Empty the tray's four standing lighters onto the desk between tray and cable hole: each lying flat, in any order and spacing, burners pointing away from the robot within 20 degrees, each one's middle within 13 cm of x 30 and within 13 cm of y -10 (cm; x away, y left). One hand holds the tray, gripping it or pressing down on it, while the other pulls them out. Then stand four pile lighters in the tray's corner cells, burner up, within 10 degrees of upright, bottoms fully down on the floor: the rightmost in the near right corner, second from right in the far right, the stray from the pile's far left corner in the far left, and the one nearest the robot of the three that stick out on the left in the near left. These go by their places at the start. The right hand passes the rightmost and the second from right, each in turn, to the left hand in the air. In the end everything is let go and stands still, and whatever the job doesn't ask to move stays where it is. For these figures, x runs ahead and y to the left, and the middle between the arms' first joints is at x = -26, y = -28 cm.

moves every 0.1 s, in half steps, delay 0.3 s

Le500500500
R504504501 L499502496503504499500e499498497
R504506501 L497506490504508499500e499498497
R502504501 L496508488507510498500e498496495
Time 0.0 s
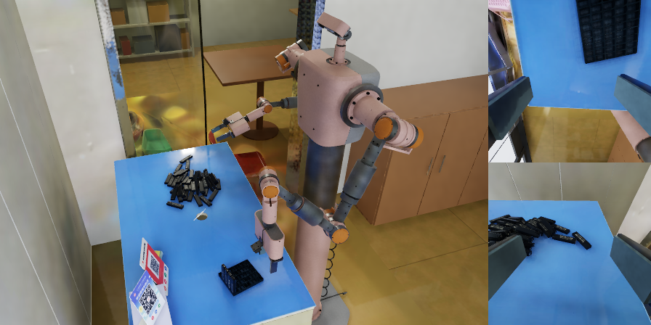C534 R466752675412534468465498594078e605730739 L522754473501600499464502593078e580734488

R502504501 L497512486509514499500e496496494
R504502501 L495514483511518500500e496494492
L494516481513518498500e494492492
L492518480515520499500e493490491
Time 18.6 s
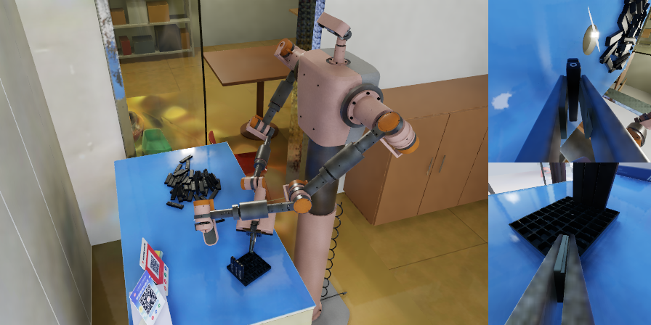C534 R509780508484540410402500518000e530736656 L471777544502566575474428564009e550711499

hold
hold
hold
L500508500
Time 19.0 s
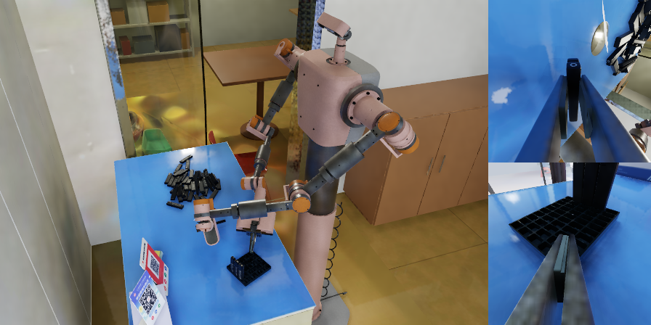C534 R509780508484540410402500518000e530736656 L471779545503568574472430565009e549710499

L498516499502500501491
L498512499
L499506502
L499508502
L500506500500500500514
L500502500500500500512e500496489
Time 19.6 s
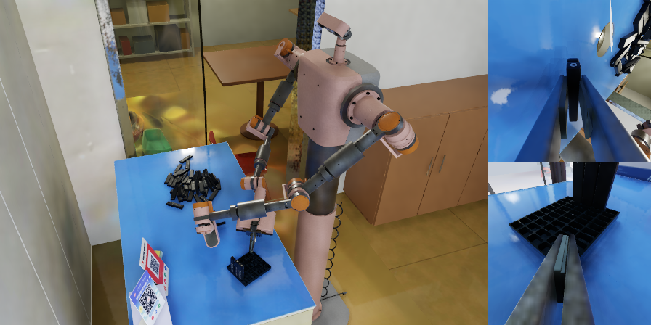C534 R509780508484540410402500518000e530736656 L471781545503567574472429565009e548708500

Le501498490
hold
hold
hold
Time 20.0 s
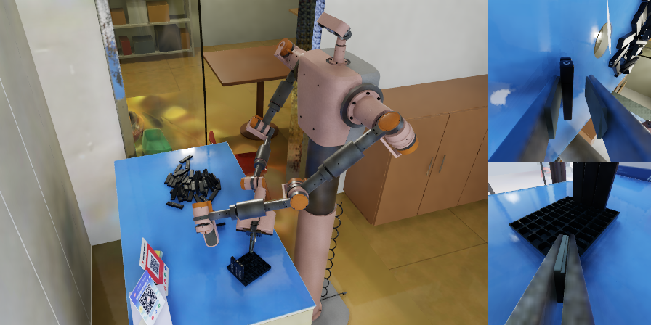C534 R509780508484540410402500518000e530736656 L471781546502566575473429564022e547708500

L501494490
L500488481
L499486478500500500508
L500486483500500500508
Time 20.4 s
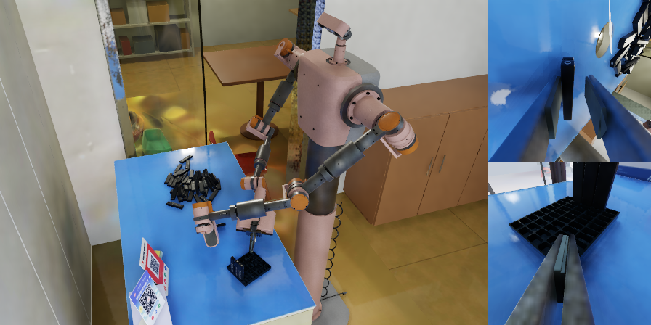C534 R509780508484540410402500518000e530736656 L471781545503567574473429565022e547707499

L501482490497504514500
L503478497494508530500
L507490498494530547500e550546463
L506498500495552560500e518508468
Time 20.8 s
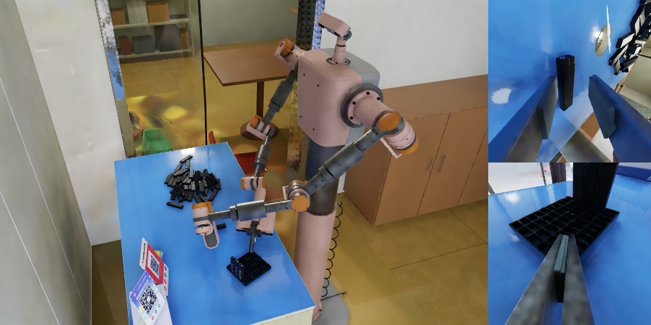C534 R509780508484540410402500518000e530736656 L471777542500567574476428565029e550709495

L503502497495558560500
L501500498496556558500
L500500500496556558500
L502500501496556558500
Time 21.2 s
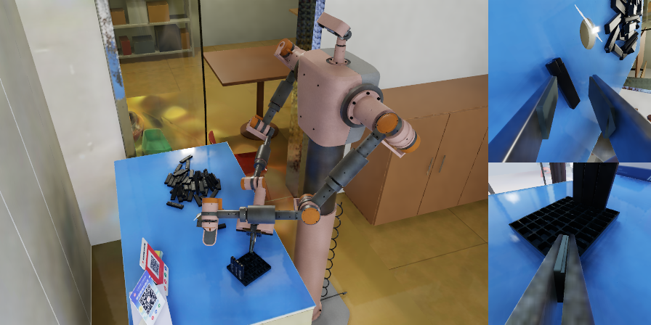C534 R509780508484540410402500518000e530736656 L472776541496569572527431567029e556716491

L502500501499530532500
L500500500500506506500
hold
hold
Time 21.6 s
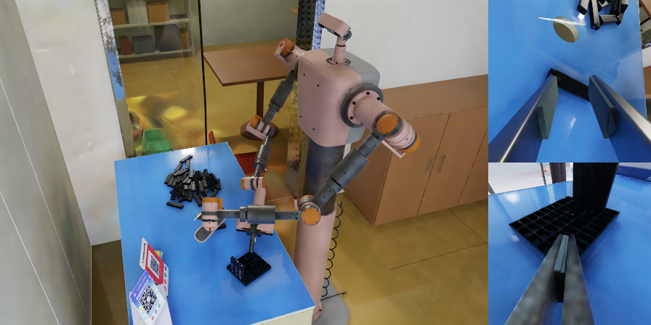C534 R509780508484540410402500518000e530736656 L472776541496569572571451551029e556715490

L500498500502500501500e500500500
L499490496507500505500e506506500
L500480489511500510500e515516501
L501468479518500515500e523526500
L501460467520500520500e532530501
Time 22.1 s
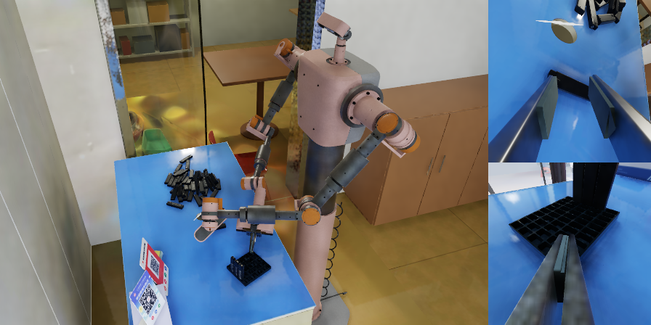C534 R509780508484540410402500518000e530736656 L472775541495568573571451550029e557716490

L503458450521496525500e538536501
L509458433521492529500e545542504
L518462415520488533500e551544506
L526468399516486533500e553544506
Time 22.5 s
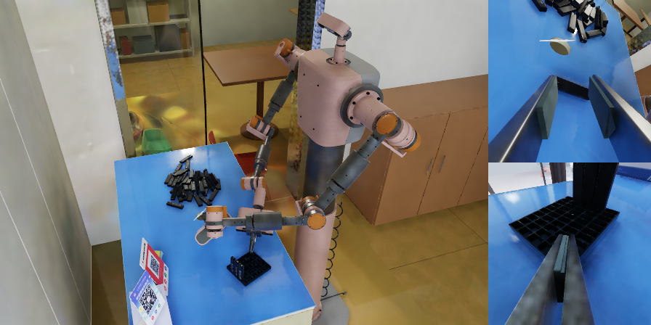C534 R509780508484540410402500518000e530736656 L472768535486556582579456543029e563722490

L537476386511484534500e555540507
L548482379507482534500e554538509
L559490377501478532500e555538511
L568498382499478527500e553534513
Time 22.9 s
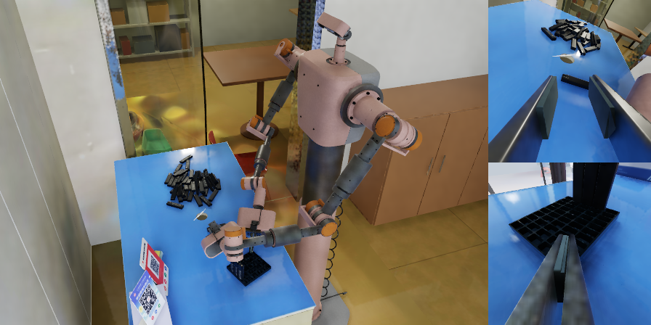C534 R509780508484540410402500518000e530736656 L477761516468541585584471546029e573730491

L571502392496480524500e547528512
L570506406493482521500e541522510
L562506422492484516500e535518510
L550506444494488511500e527514508
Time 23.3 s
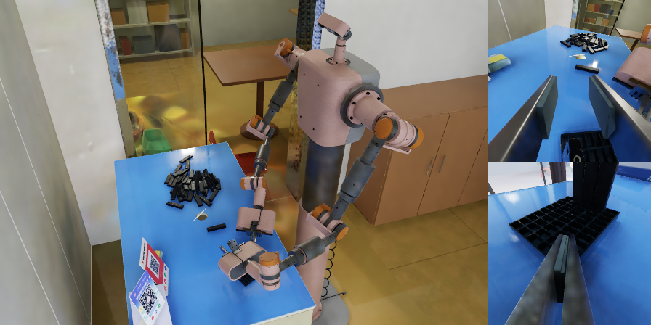C534 R509780508484540410402500518000e530736656 L490760492448533579581490557029e583736493

L531502467498492506500e516508504
L513502488e508504503
L503500497
hold
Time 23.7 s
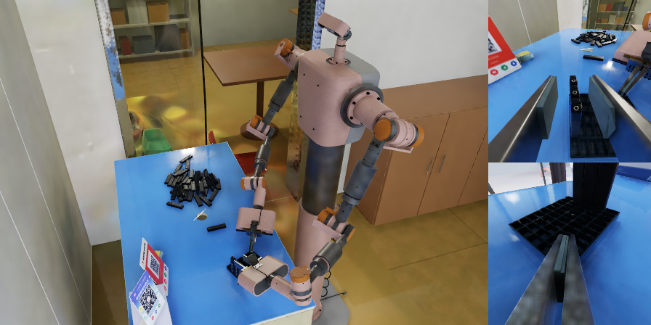C534 R509780508484540410402500518000e530736656 L500761480439531573577499564029e588739494

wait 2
L498510506
L495520513
L498516512
L501518504
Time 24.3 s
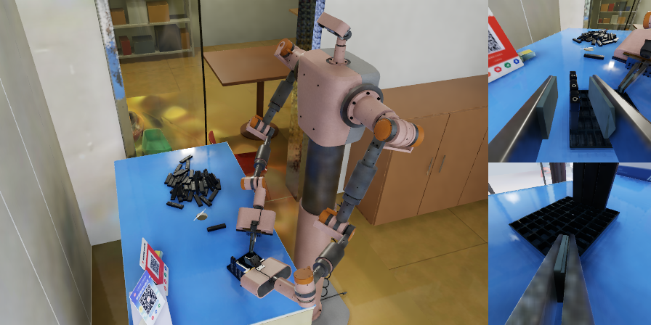C534 R509780508484540410402500518000e530736656 L500761479439531572576500565029e589740495

L501526496
L501530496
L501528498
L502528501
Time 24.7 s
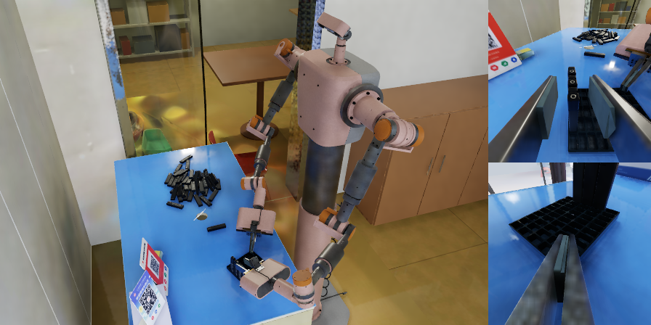C534 R509780508484540410402500518000e530736656 L500766481439531573576500565029e590740496

L502530501
L500518500500500500470
L501506498500500500470
L500500500500500500489
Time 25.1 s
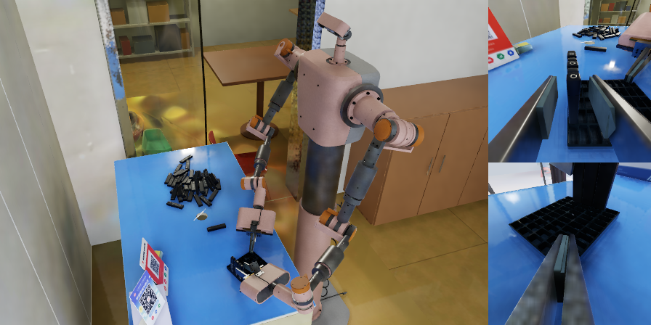C534 R509780508484540410402500518000e530736656 L500771481438531573576500565029e590740495

L500500500500500500491
L500500500500500500491
L500500500500500500491
L500488500
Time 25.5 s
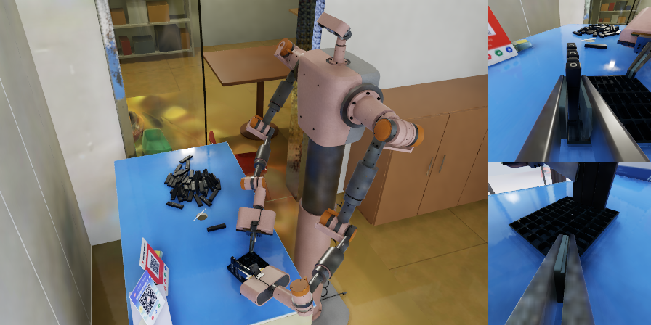C534 R509780508484540410402500518000e530736656 L500772481438531573576500565009e590740495

L497476501
L495470502
L497480501
L499480502502498488491
L499476502505494474491
L497480501500496481491
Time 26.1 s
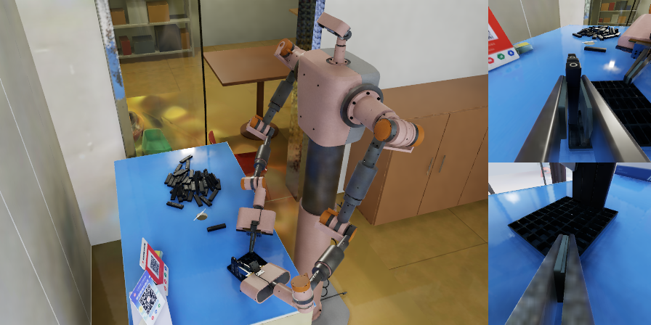C534 R509780508484540410402500518000e530736656 L500768481439531573576500565010e590740495

L500480500500496481491
L502476501503494474491
L498478499502496482491
L498478499503496480491e493494489
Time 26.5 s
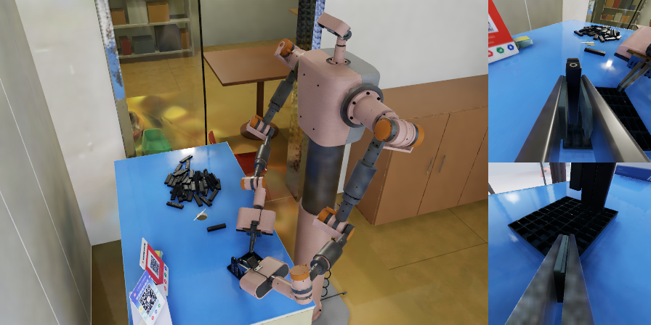C534 R509780508484540410402500518000e530736656 L500764481442539571572484568009e588740496

L500474500504494472491e492492487
L500478500501496479491
L500478500501496479491
L502476501503494474491
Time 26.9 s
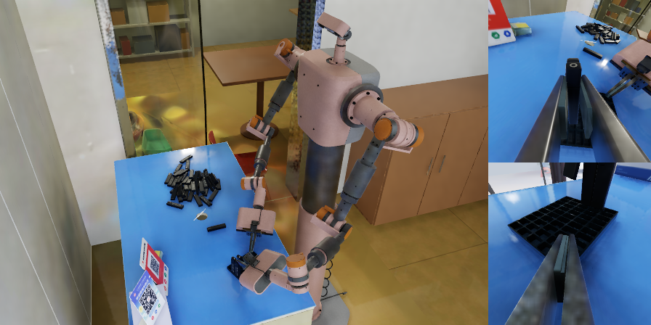C534 R509780508484540410402500518000e530736656 L500759482447547571565469569009e585738495

L500478500501496479491
L498476499501496479491
L500474500503494474491
L498478499503496480491
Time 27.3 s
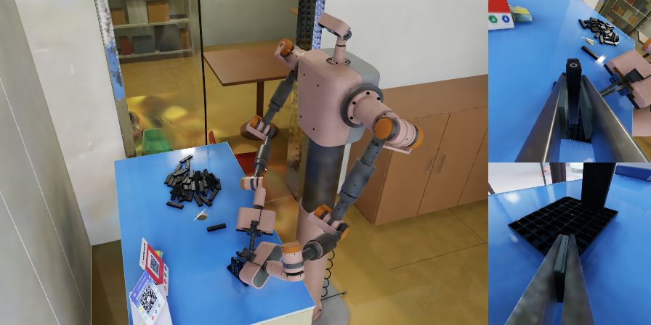C534 R509780508484540410402500518000e530736656 L500755481453554570556458571009e582736493

L498490499501498492491
hold
hold
hold
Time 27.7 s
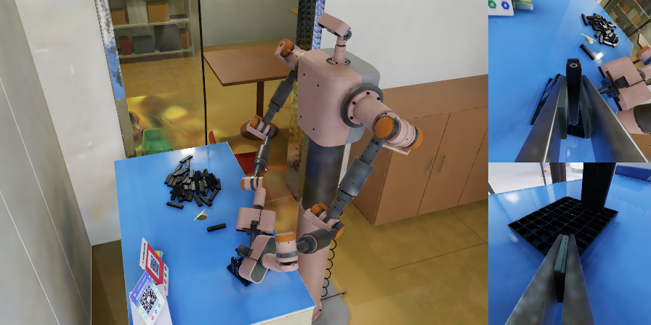C534 R509780508484540410402500518000e530736656 L500751481458559569548449572009e578733492

L490500509503502499491e496498499
L466502537510502491491e486490497
L438506573516504480491e471482498
L418514611521506471491e458472500
L412522638523506459491e449464501
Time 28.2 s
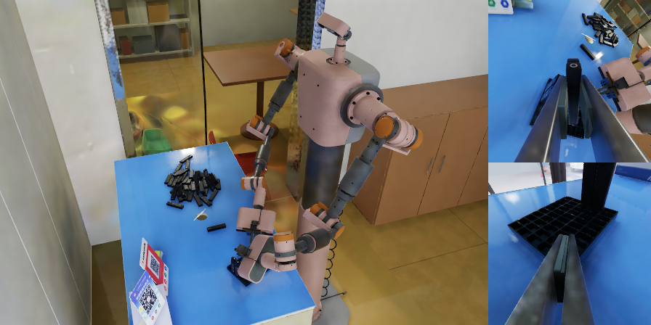C534 R509780508484540410402500518000e530736656 L498752484460558571546446571009e576732491

L419536654518504449491e442456501
L434548655512500443491e440452502
L455564643505496440491e441450504
L475574618496492441491e445448506
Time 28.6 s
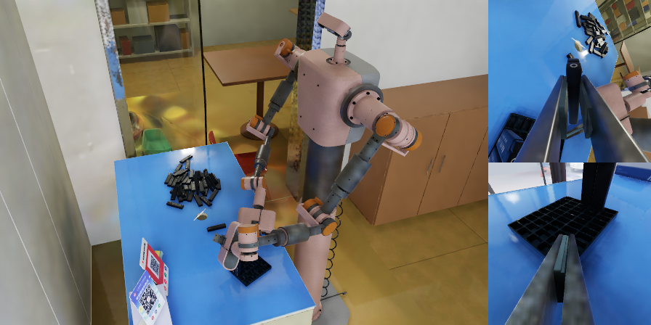C534 R509780508484540410402500518000e530736656 L480756509477556580527425560009e567725491

L489576590488488445491e449450507
L499572557485486452491e457456508
L504560531485488465491e468466506
L504536512490492480491e482480504
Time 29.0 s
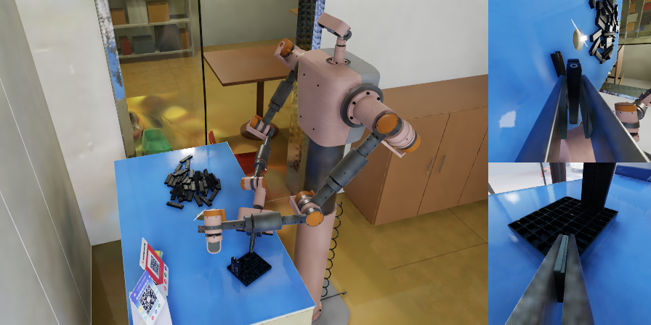C534 R509780508484540410402500518000e530736656 L473770534497562579488422561009e557716492

L502514505496498494491e493494502
hold
hold
hold
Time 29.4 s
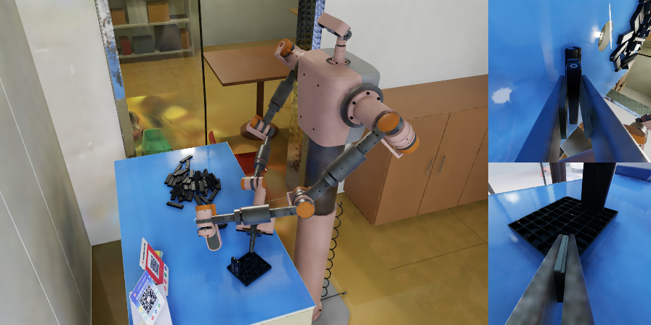C534 R509780508484540410402500518000e530736656 L474778538503567574472429565009e551711493

hold
L500508500
L499516497
L501514498
L500510500
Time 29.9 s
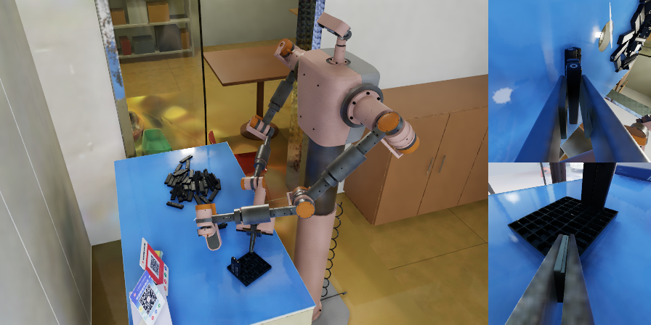C534 R509780508484540410402500518000e530736656 L473779538502567574473429565009e551711493

L499510502
L500506500500500500514
L500502500500500500511
hold
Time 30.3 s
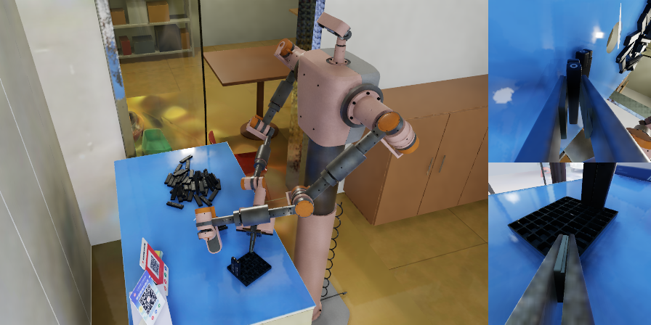C534 R509780508484540410402500518000e530736656 L474782538503567574472430565009e551710494

hold
hold
hold
L499494491
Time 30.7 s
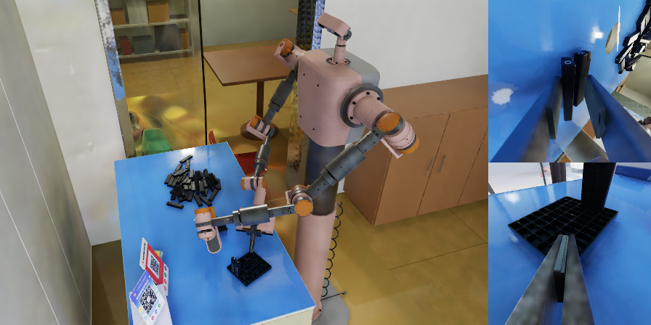C534 R509780508484540410402500518000e530736656 L474781538502567574472429565021e550709493

L500486483
L500484481500500500509e502492475
L500484483500500500509e502490475
L502482488497504514500
L504478495494508530500
L507490498495532549500
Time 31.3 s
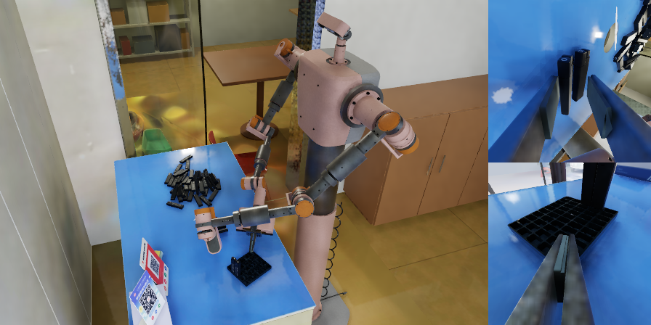C534 R509780508484540410402500518000e530736656 L474779535503567574472429565029e552710490

L506498500495554560500
L502500501496556558500
L500500500498556559500
L500500500497556561500
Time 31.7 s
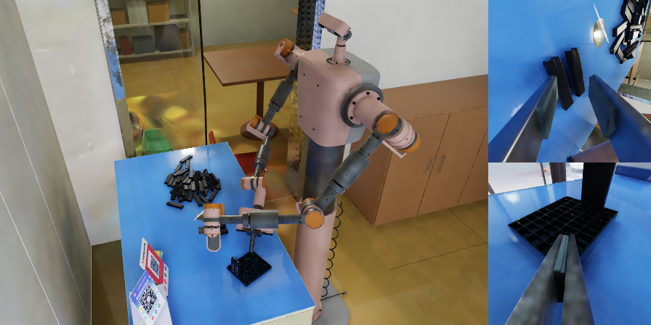C534 R509780508484540410402500518000e530736656 L475777535497569572512429569029e558716486

L500500500495556560500
L500500500497532533500
L500500500500508506500
hold
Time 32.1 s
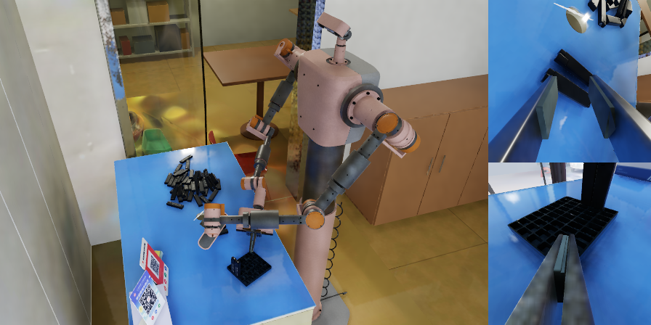C534 R509780508484540410402500518000e530736656 L474776535496569572569450552029e559715485

hold
hold
hold
L500496500502500501500e502502501
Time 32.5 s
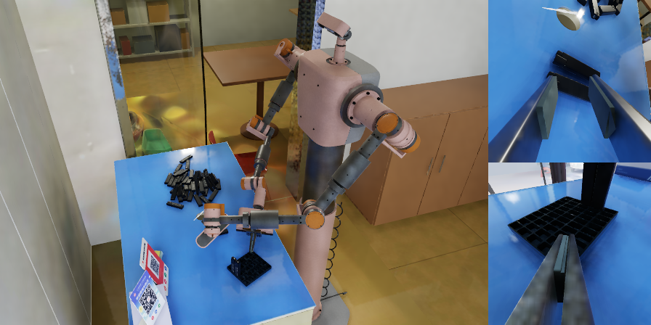C534 R509780508484540410402500518000e530736656 L474777534496569572572452550029e559715485

L498488499507500505500e508510501
L497478497511500510500e516518504
L497468490515500516500e523528506
L496462482520498522500e531534509
L498458470520496526500e536540511
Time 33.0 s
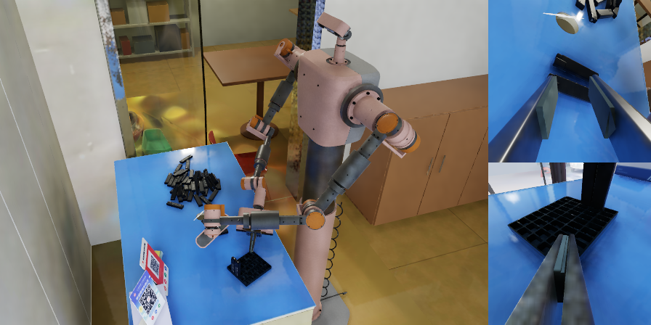C534 R509780508484540410402500518000e530736656 L474774534494566575574452548029e560717485

L504456453519494530500e542542513
L510458436518490532500e545544516
L518466421516486533500e549544518
L527474408513484534500e550542520
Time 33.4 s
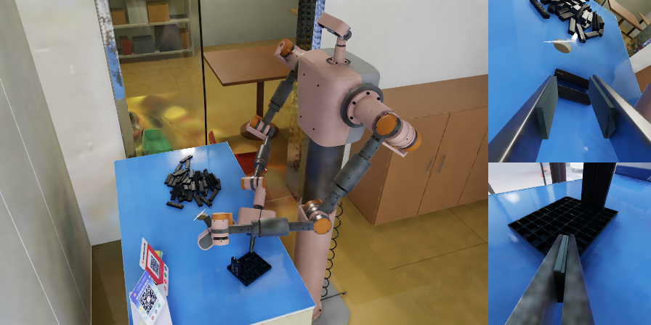C534 R509780508484540410402500518000e530736656 L474765528482553583582461543029e567724488

L538484399507482532500e549540522
L548492396504478529500e551538523
L555500399501478528500e549534522
L562506405496480522500e543530522
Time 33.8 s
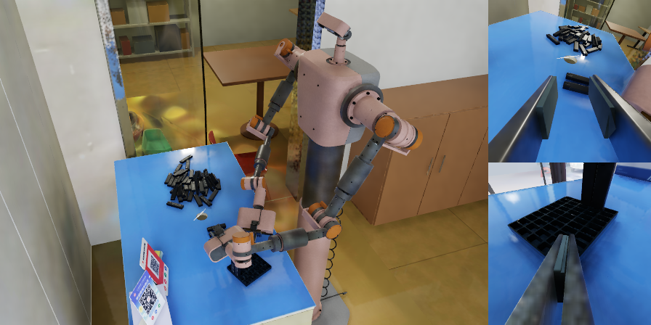C534 R509780508484540410402500518000e530736656 L479759510462539584585479548029e576732491

L560508415496480518500e538524520
L554508432495484513500e532520518
L544508450495488509500e525514513
L525506471498492506500e514508507
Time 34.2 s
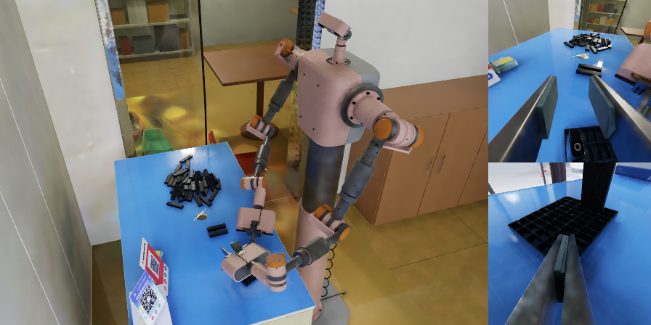C534 R509780508484540410402500518000e530736656 L491760491445532577580495560029e585738495

L510502489e507504505
hold
hold
hold
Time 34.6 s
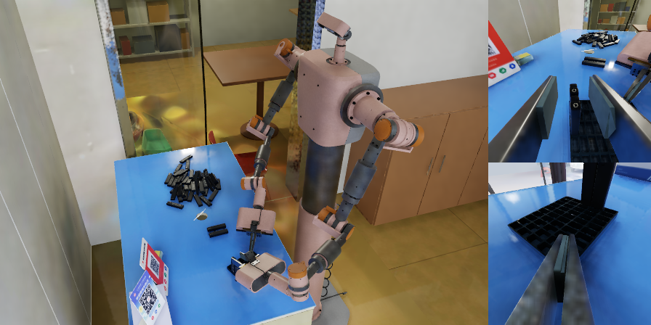C534 R509780508484540410402500518000e530736656 L497761484439531573576499564029e589740497

hold
L503512497
L505522493
L503528497
L502530501
L501520503
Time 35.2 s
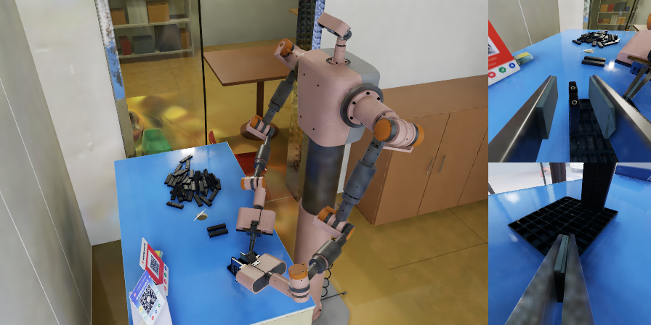C534 R509780508484540410402500518000e530736656 L497763484439531573577500564029e589740497

L500518500
L500524500
L500528500499500497500
L500528500
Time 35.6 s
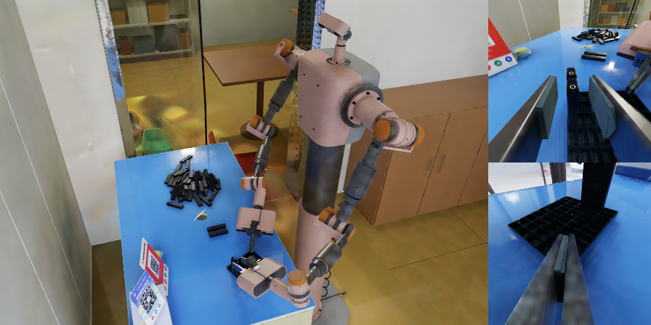C534 R509780508484540410402500518000e530736656 L497767484439530573576500564029e590741497

L500518500500500500470
L502506501500500500470
L500502500500500500489
L500502500500500500491
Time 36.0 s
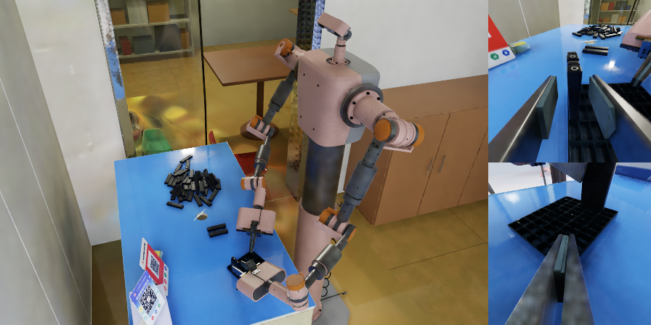C534 R509780508484540410402500518000e530736656 L497772484439531573576499564011e590741496

L500500500500500500491
L500500500500500500491
L499488502
L497476501
L497470501
L497482501e508502496
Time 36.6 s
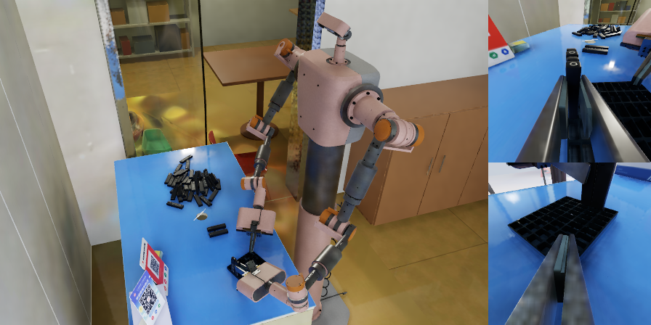C534 R509780508484540410402500518000e530736656 L497772484439531573576499565009e590741496

L499482502501498490491e505502498
L501476503504496476491
L499478502502496482491
L497478501500496481491
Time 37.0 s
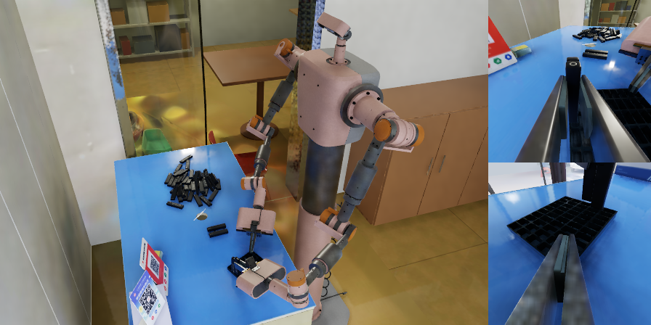C534 R509780508484540410402500518000e530736656 L497768485439532573576495565009e590741496

L498474499503494474491
L498478499501496479491
L498478499501496479491
L500474500503494474491
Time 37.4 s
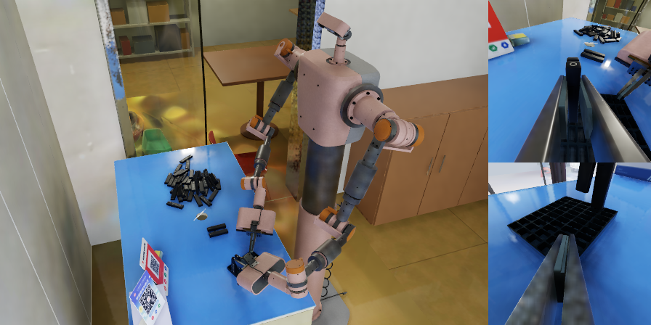C534 R509780508484540410402500518000e530736656 L497763484443541571571480568009e589740496

L500476500503494480491e494494487
L498476499501494479491e493492485
L500474500503494474491
L500478500501498479491
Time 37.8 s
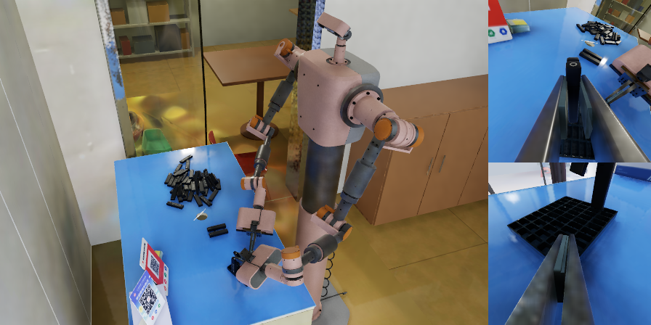C534 R509780508484540410402500518000e530736656 L497758485448548570563467570009e585738495

L500490500500500494491
L500498500
hold
hold
